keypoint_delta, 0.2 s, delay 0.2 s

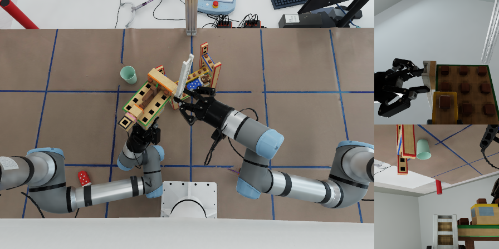R -33 649 255, -80 25 55, -58 -11 -80, 37. L -133 703 201, 48 -76 45, -78 -13 62, 32. Camera 1103, -2 97 24, 100 2 0

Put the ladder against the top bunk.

R553482492516525518473486458 L500500500525504480475496520
